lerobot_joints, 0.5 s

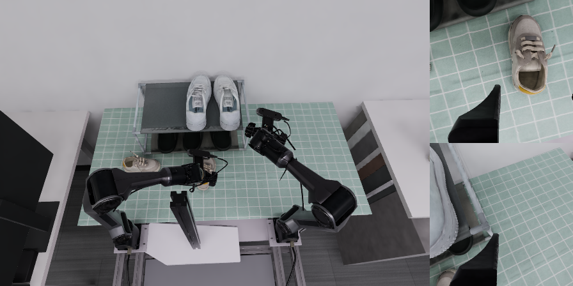R joints 36 73 -59 -39 64 74, 306 -237 243, 57 -28 -77, -43 -90 1, 95. L joints -67 94 -58 26 48 -67, 195 21 113, 33 -9 -94, -27 -96 -1, 89. Camera -187 -15 1040, 50 -3 -87, -4 -100 1
{"right_j1.pos": 35.6, "right_j2.pos": 72.8, "right_j3.pos": -59.0, "right_j4.pos": -38.8, "right_j5.pos": 63.6, "right_j6.pos": 74.0, "right_grip.pos": 95, "left_j1.pos": -67.4, "left_j2.pos": 94.4, "left_j3.pos": -57.6, "left_j4.pos": 26.0, "left_j5.pos": 48.0, "left_j6.pos": -67.1, "left_grip.pos": 90}

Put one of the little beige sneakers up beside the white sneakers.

{"right_j1.pos": 35.6, "right_j2.pos": 72.8, "right_j3.pos": -59.2, "right_j4.pos": -38.8, "right_j5.pos": 63.6, "right_j6.pos": 74.0, "right_grip.pos": 96, "left_j1.pos": -68.4, "left_j2.pos": 97.5, "left_j3.pos": -57.4, "left_j4.pos": 24.3, "left_j5.pos": 46.2, "left_j6.pos": -67.2, "left_grip.pos": 89}
